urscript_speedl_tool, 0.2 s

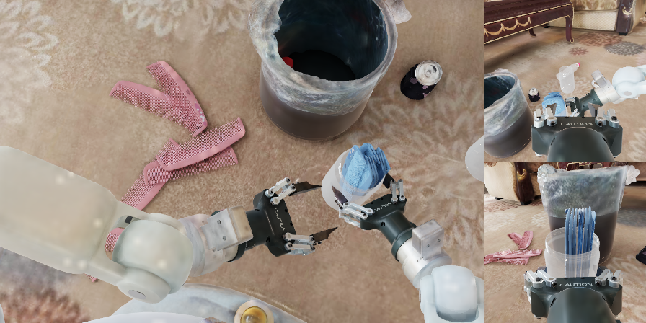R 206 1091 303, -42 46 79, 90 8 43, 86. L 123 880 194, 78 53 32, 33 7 -94, 65. Camera 1215, 0 96 29, 100 0 0

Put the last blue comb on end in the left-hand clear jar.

speedl(in_tool([-0.039, 0.012, 0.058, -0.08, -0.05, -0.30]), a=5) # right
rq_move(142) # right
speedl(in_tool([0.000, 0.000, 0.000, 0.00, 0.00, 0.00]), a=5) # left
rq_move(89) # left
